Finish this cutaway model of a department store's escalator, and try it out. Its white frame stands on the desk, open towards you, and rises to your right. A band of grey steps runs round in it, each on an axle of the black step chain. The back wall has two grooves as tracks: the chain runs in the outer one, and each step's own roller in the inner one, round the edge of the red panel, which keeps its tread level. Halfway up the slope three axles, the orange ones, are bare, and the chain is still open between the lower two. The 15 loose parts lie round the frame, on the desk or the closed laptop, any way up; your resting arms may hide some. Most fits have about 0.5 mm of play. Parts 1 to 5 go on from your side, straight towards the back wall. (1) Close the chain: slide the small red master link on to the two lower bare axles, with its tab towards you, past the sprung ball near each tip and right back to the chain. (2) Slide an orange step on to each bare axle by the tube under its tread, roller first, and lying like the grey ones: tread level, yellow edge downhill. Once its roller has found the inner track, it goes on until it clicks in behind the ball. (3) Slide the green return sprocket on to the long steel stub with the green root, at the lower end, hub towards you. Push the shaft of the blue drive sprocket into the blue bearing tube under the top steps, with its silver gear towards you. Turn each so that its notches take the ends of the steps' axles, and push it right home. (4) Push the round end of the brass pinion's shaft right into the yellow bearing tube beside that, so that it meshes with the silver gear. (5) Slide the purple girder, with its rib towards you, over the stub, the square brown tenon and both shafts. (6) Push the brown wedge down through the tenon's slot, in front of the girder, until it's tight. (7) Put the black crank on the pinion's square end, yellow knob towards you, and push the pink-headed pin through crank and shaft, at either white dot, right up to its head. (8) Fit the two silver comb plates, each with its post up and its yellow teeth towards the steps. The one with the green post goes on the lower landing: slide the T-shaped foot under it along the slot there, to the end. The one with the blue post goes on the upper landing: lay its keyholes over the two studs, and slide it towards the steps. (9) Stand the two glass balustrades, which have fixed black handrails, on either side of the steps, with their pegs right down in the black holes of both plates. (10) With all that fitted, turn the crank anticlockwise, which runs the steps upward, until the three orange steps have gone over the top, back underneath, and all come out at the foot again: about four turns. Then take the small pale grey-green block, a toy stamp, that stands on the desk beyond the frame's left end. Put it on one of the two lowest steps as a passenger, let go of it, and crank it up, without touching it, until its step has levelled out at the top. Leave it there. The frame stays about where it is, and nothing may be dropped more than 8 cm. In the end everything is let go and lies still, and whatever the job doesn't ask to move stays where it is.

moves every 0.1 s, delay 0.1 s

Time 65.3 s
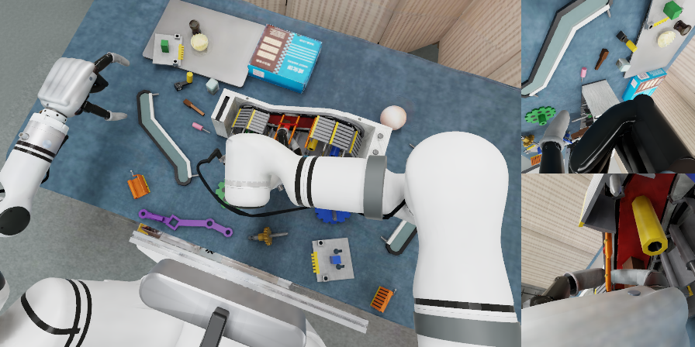C575 R514655315497521598546587482002e543570265 L428641332568569525514455588095e378573264

R503500505
R503500506
R502500505
R502500505
